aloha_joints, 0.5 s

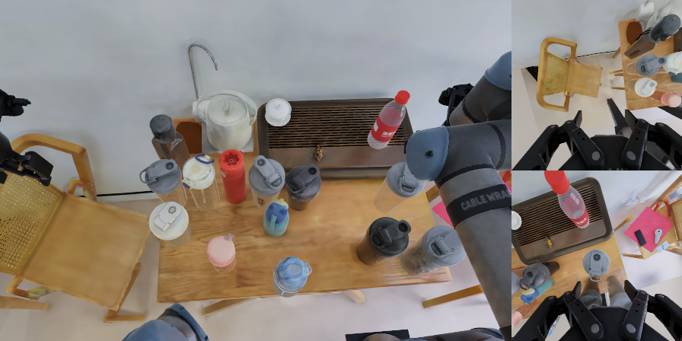R joints -87 -77 -107 -86 90 22, 405 -410 279, 0 1 -100, -33 -94 0, 88. L joints -51 -78 -96 -96 90 47, 397 447 354, 0 1 -100, -14 -99 -1, 87. Camera 63 13 997, 45 -3 -89, -7 -100 0
[-0.892, -1.361, -1.672, -1.676, 1.573, 0.813, 0.99, -1.516, -1.350, -1.870, -1.493, 1.576, 0.385, 1.00]

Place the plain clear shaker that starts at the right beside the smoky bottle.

[-0.893, -1.361, -1.671, -1.676, 1.573, 0.813, 1.00, -1.502, -1.411, -1.929, -1.372, 1.576, 0.486, 1.00]
